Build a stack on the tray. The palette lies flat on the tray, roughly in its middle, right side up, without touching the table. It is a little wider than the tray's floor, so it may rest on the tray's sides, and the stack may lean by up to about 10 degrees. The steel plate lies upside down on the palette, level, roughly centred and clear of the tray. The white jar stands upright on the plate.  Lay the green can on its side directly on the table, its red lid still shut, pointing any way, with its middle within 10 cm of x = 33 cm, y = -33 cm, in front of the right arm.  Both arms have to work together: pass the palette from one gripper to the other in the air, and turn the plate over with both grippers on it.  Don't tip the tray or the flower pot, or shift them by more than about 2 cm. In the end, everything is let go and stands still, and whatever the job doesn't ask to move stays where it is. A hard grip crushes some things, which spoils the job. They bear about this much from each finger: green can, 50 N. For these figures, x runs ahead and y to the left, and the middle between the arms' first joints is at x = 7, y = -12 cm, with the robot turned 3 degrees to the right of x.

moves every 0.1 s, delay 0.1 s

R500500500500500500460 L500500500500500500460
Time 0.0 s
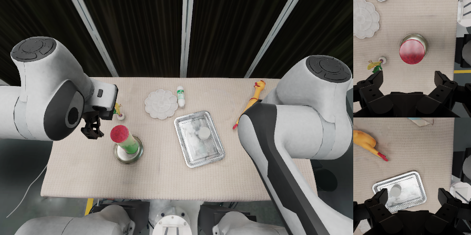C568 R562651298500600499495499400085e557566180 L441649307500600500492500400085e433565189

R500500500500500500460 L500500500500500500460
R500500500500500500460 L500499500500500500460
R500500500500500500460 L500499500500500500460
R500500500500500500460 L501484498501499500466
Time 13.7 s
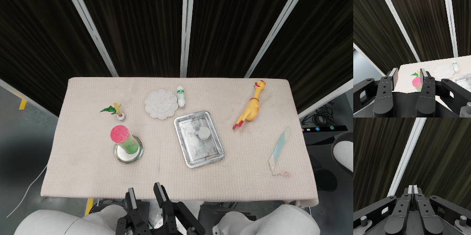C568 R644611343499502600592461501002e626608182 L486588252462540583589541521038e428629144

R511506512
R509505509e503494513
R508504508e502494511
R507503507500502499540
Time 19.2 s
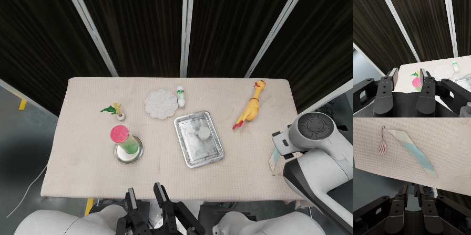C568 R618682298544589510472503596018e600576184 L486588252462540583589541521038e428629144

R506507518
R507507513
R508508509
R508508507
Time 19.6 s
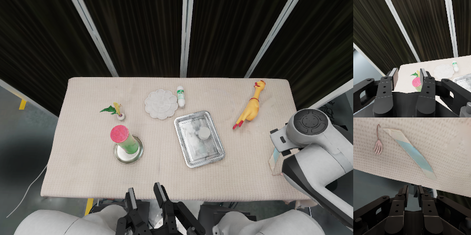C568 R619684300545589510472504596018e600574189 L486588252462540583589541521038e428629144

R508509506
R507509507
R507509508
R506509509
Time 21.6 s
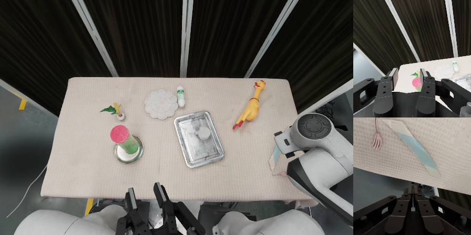C568 R625687298546588510472504596002e599573189 L486588252462540583589541521038e428629144

R490470449495502501499
R489475456495502502499
R489480464496502502499
R489487474497501502499
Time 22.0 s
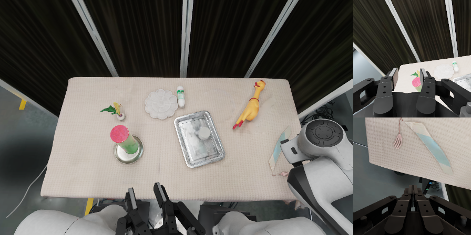C568 R625678286548588504476509597002e593578174 L486588252462540583589541521038e428629144

R490493481498500502499
R491496485
R492498486498500502499
R493498486497500502499
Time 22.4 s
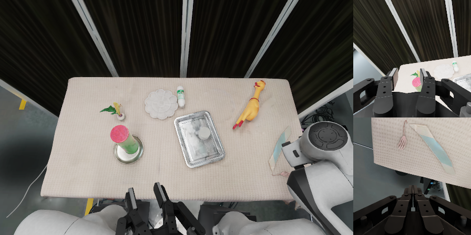C568 R624677285548588504476508597002e592581169 L486588252462540583589541521038e428629144

R494498486497500502499
R495497489
R496498492
R498499496
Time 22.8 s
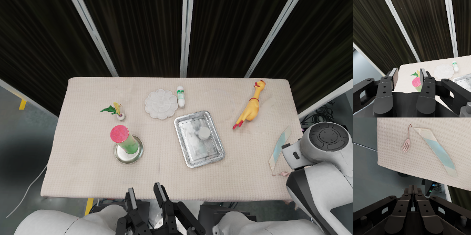C568 R623677282547588502475511596002e591582168 L486588252462540583589541521038e428629144

hold
hold
hold
hold
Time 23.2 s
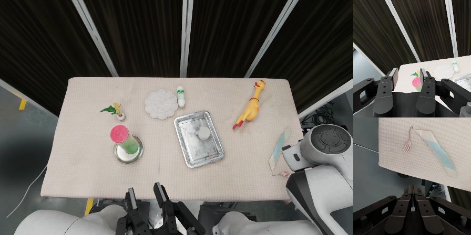C568 R622676281546589503475510596002e591584165 L486588252462540583589541521038e428629144

hold
R495477499498502501499 L492498501501497502500
R490453498497504502499 L484496502502494504500
R487430498497505503499 L476494503503491506500e492487503
R488418500497505503499 L471493503503488507500e489483504
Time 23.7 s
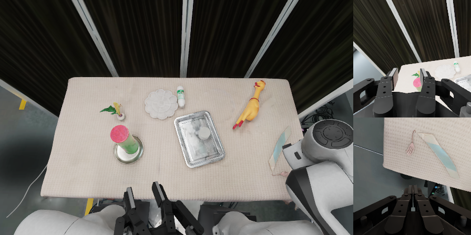C568 R619670279544590498478513597002e590584164 L485588253460539583588542523038e428628144

R487415500497504504499 L470494502502487507500
R486416500497504505499 L472496502501488507500
R485417500496505505499 L472496503500488507500e484472507
R485418500496505505499 L472496503500488507500e482470508
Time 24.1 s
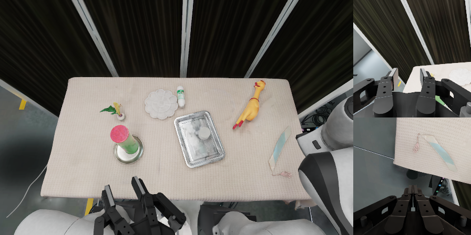C568 R615646277541591493483516597002e588585162 L476585254448532579582547535038e427627144

R486418500495505504499 L473496503500488507500
R486418501494506504499 L474497503500489506500
R487420497493507504499 L473496503500489506500e484473508
R487422493492507504499 L471495502501488507500e485474508
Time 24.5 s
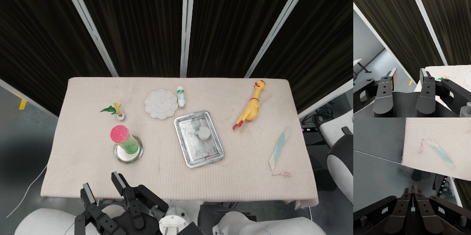C568 R609623274535593488486518597002e588583165 L469584256438527573574551544038e425623145

R489426482492508504499 L471495502501488507500
R489430473492508505499 L472495503501489506500
R491438468493508505499 L472495504501489506500e489477508
R493446467493508505499 L471494503501488506500e490478508
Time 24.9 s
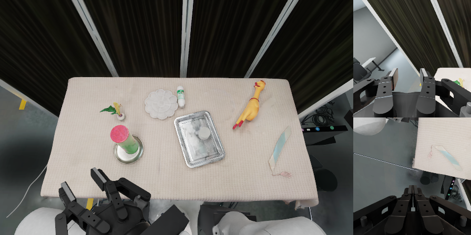C568 R604603266530593479491524597002e585578169 L461582256428520567565554554038e423619146

R497458474495507503499 L478496502500491504500
R499468481496506502499e495490510 L487498502499495502500
R501480492497505501499e497491511 L493499501498497501500
R502488500497504500499 L495499499e488483507
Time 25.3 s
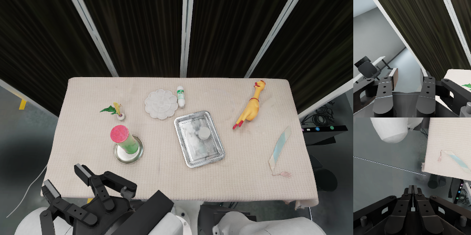C568 R602591255525593474495528596002e584577169 L456581258423516561558556559038e422617147

R503493505498503500499 L495498498e488484507
R502495507498503500499 L496498499
R503495507 L498499500
R503495507
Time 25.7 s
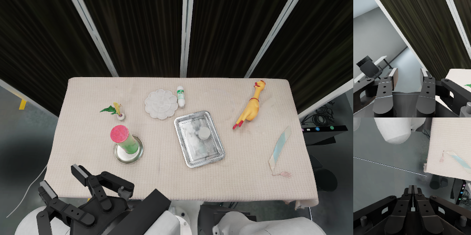C568 R602590255524593473495529595002e583577170 L455581257422516560557556559038e421615147

R503495506
R503497505 L501498499
R502498503 L501498498
L500498498
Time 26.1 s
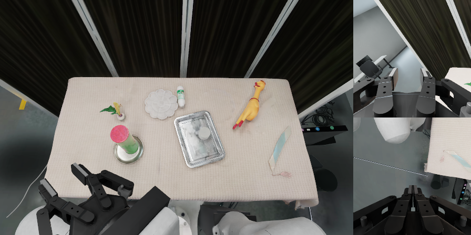C568 R603589257524593471497531595002e583575172 L455581258422517560557557559038e419612149

L500499498
hold
hold
R499501499
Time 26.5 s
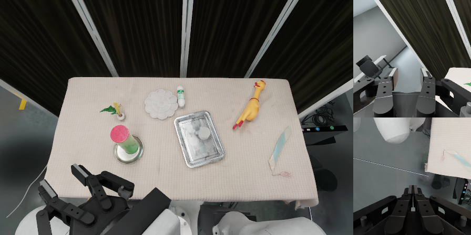C568 R603588257523593471498531595002e583574172 L455581257422517560558557559038e419612149

R499501499
hold
R500501499
R500501498
R500502499
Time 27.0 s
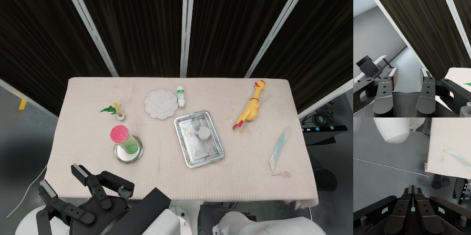C568 R603588257523593471498530595002e583574172 L455581257422517560558557559038e419612149

R500502499
R500502499
R500502500
R500502500
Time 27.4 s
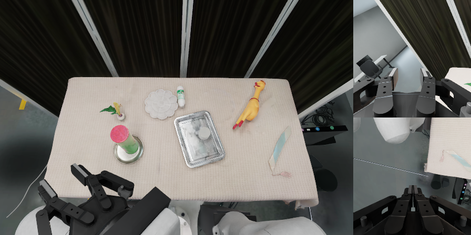C568 R603588257523593471497530595002e583575172 L455581257422517560557557559038e420612149

R500502500
R500502500
hold
hold
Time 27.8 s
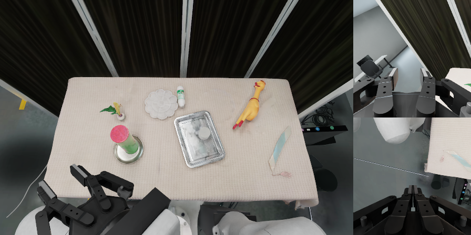C568 R603589257523593471497530595002e583575172 L455580257421517559557556560038e420612148

hold
hold
hold
hold
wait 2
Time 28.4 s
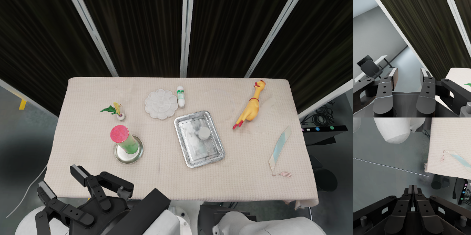C568 R603589256523593471497530595002e583575172 L455580257421517559557557559038e420612148

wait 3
R483515520502508501514 L502504515488505507500
R466531540503516502511 L503509529476510514500
R452544557503522503521 L505513543466514520500
R447551565502526504512 L508516553461517522500
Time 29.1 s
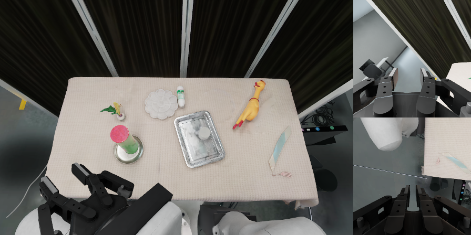C568 R597593262519595474505526596014e583574173 L454582259422518560554568549038e419611149

R447554566500530504522 L510518557459519524494
R449555564499532504513 L513519558458520524494
R450557560498536504526 L515522557458521525494
R450559558497539504517 L516523556459522525500e483442547
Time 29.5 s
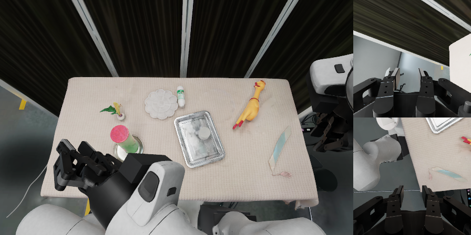C568 R579609281507596472531524592037e578567183 L454587273427527562541591508032e416599156

R451562554495543505523 L516526555460523525500e485447547
R451565552494545505515 L516529554460524525500
R454566548492547504522 L515532552461524525500
R457567545491548503515 L516534551461525525500
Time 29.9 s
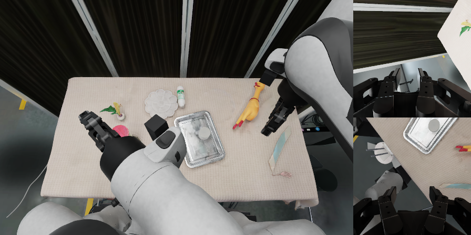C568 R562628296488595470564530570061e572561196 L456594287432537564515592463030e413586166

R461566540489549502510 L516537550461526524494
R465565537488549501500 L517539549461526524494
R469564533486549500500 L517542548462527524495
R471563531485549500500 L517544547462528524500
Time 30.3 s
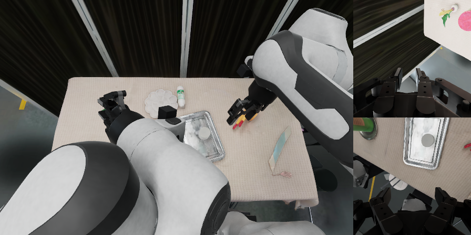C568 R548647307470591471589538527075e567558210 L458603299438548562483569430024e412576177

R475563528485549499500 L518547545463529523500
R478564526484549498500 L518549544463529522500
R483564522484548497500 L518551542464530522500e514471553
R487564519483548496500 L518553541464531522500e518473554
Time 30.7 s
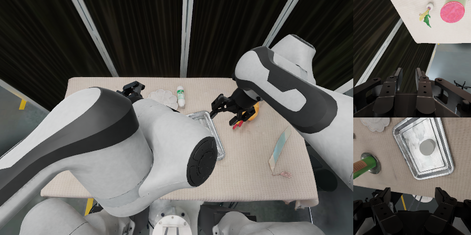C568 R538667314456587477588536469075e564557223 L460618312444560557447527419024e414568190

R492564515483547495500 L519554539464532521500
R496563512482547494500 L520556538465533520500
R499563509482547493500 L521558536465533519500
R500563508482547493500 L521559535466534519500
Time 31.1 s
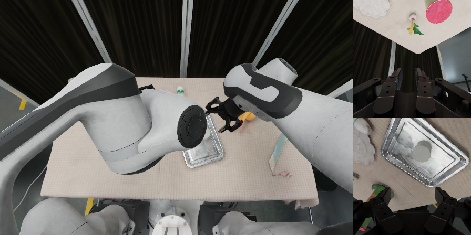C568 R535685317450585484562522425075e561558233 L462633321449570550422488438024e418562202

R501559507483543493500 L521562533468535519500
R501554507485538494500 L522564532470535519500
R501543507488529495500 L523566529474536520500
R501534507491522496500 L524567527478536521500
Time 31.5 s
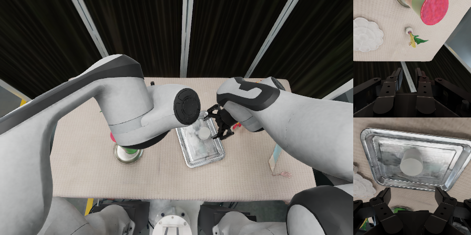C568 R534698317450586490531507405075e559560241 L465648327453577544412463471024e423559213

R501522507495513497500 L525570523484537522500
R501514507498507498500 L526572520488538523500
R500508508500503499500 L526575516493539523500
R500506508 L526578511495539522500
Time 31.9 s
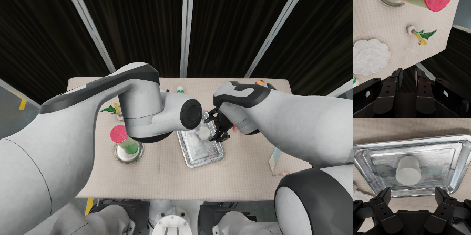C568 R535704317451586491517499401075e557562245 L471668334455573551420441513024e434557228

R500505507 L526579508496539521500
R500505507 L526579507496539520500
R500505506 L526580507497539520500
R501505505 L526581507497538519500
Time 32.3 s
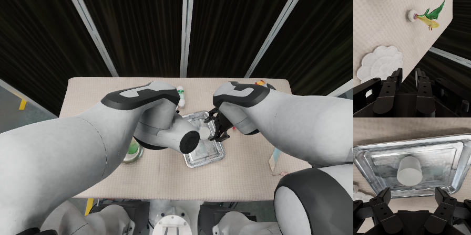C568 R534704318451587492516500401075e557562246 L476684337461566564442428540024e444559239

R501503505 L524576506497535517500
R501502504 L524571507497531515500
R501500503 L523558508497525511500
L521548507498520508500
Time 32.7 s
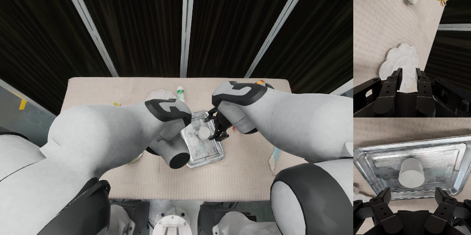C568 R534705319451587492516500401075e556563247 L480704338474561574476421557024e455564251

L518534505498513504500
L515524503499508502500
L513517501499505500500
L513513500499504500500
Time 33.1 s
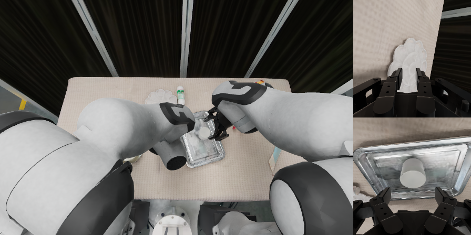C568 R534705319451587492516500401075e556563247 L481709339477561576484421559024e460568256

L512513499499504499500
L511513498499504500500
L509513498499503500500
R499499498 L505510499
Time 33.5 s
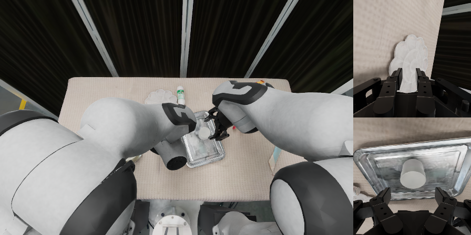C568 R535705320451587492516500401075e556563247 L483710339479561576485421560024e461568257

R499499498 L502506500
R499499498 L500502501
R499499498 L499499502
R499499498 L499497501
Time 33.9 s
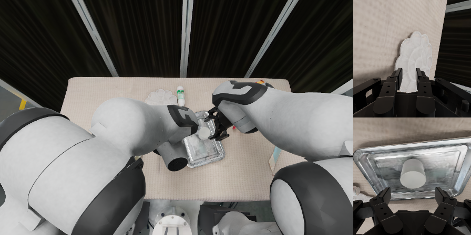C568 R535705320451587492516500401075e556563247 L485713339480562576486421560024e463570258

L499497500
L499498499
L500498498
L500498498
L500498498
L500498498
L500498498
R498512499 L500506497
R496524499 L501515496
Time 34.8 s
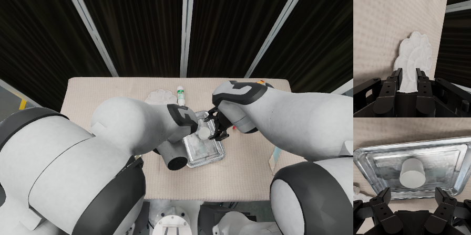C568 R534705319451587492516500401075e556563248 L484713339480562576486421560024e463570259

R496535499 L501519496
R498544501 L500522496
R500544503 L500520499
R502540506 L500517502
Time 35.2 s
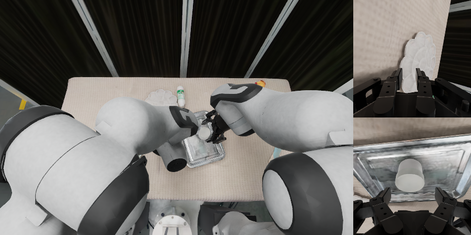C568 R532712317449585492516501401075e555565252 L484716338481563575485422561024e465571260

R503529509500500497460 L501513508
R503520511500500498460 L501511513
R503513512501500498460 L499510516
R503510511501500498460 L497509518
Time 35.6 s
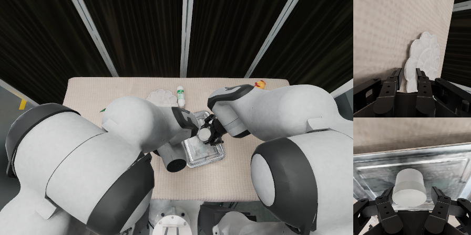C568 R532718316449586491516499401059e553568258 L485718338481563575485422561024e466573261

R502509510501500498460 L495510519
R502509509501500498460 L494510518
R502496508501500498460 L494510516
R503484506501500498460 L495509515
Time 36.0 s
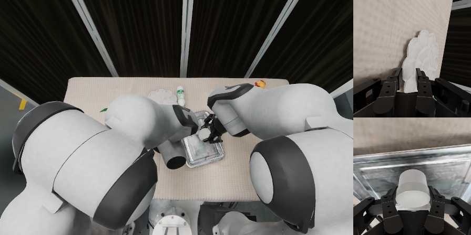C568 R532718318449586492516500401050e553568258 L484719341481562576486422561024e467574263

R502475503 L496509512
R502467500 L497508510
R502466497 L497508508500500500476
R502469494 L497507507500500500476
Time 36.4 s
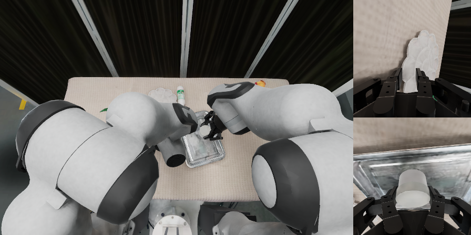C568 R532714321450587494516502401050e554567256 L484720343481562576486421560021e467575264

R501476490 L497507507500500500479
R501484486497500500490 L497507507500499500488
R501488485496499499490 L497507506
R501491485496499499490 L498505505
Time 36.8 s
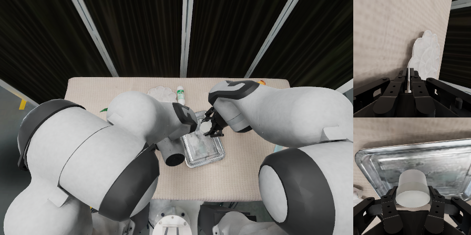C568 R532710323450587495515503401050e555565253 L483720345481561576486421560004e467576265

R501491486497499500490 L500488502
R501490487 L501471499
R501491489 L500452496502500500496
R500492492 L498437493503500501496
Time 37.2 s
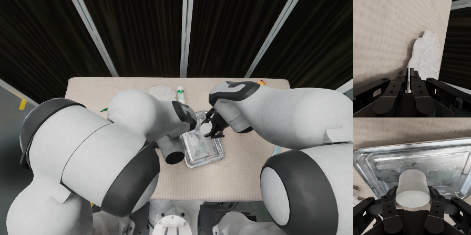C568 R533710321450587493516501401050e555565252 L483719346481561577486421559004e467575265

R499495495 L494431488504500502496
R499498498 L490432484504500502496
L489444482503499502496
R501502501 L489456481502499502496
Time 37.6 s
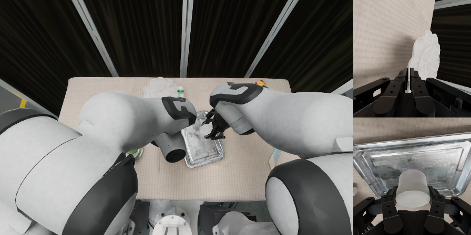C568 R532707319450586492516500401050e555563249 L484704348482558579486418556004e460568257

R501503502 L490471483
R501503502 L491481485
R501503502 L491488486
R500503502 L492491488500499503496
